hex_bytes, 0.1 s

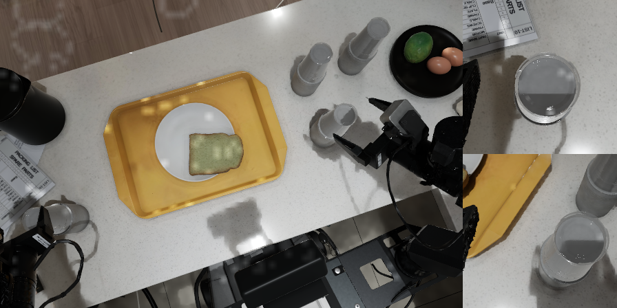R 233 615 167, -60 52 61, 71 0 70, 91. L -383 641 -16, -37 64 67, 88 1 48, 80. Camera 865, 0 99 17, 100 0 0

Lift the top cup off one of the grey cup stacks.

8008008008008008001A77DA7FF8507F68127FA413
